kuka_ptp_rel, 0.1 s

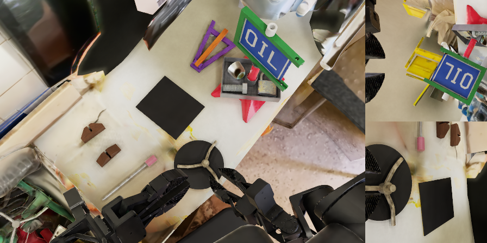R joints 14 -69 68 -137 -35 -13 -63, 231 -166 58, 83 13 -54, 14 -99 -3, 25. L joints 6 29 -15 -140 166 21 60, 244 -57 315, 5 -98 -17, 47 -12 87, 19. Camera 146 6 1040, 25 -18 -95, -57 -82 0

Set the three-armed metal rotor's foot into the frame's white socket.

R: PTP_REL {A1 2.73, A2 2.02, A3 -2.28, A4 0.03, A5 0.67, A6 0.88, A7 -1.52}
R: GRIP(28.8)
L: GRIP(19.6)
